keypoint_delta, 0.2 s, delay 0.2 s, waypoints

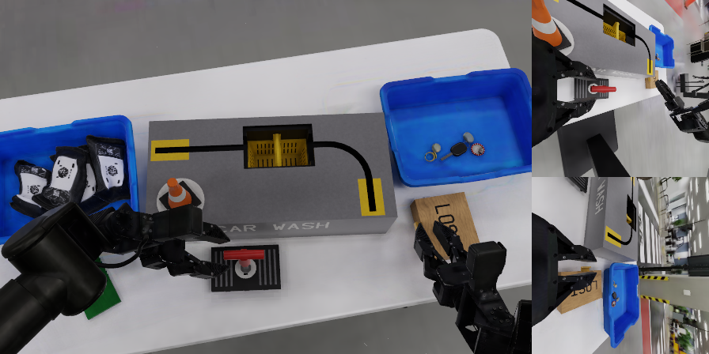R 305 1014 287, -16 53 83, 99 5 16, 26. L -78 973 234, 65 76 3, 4 0 -100, 43. Camera 1118, 0 93 36, 100 0 0

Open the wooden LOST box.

R497522511505501500496501498 L501500500500499495499499504
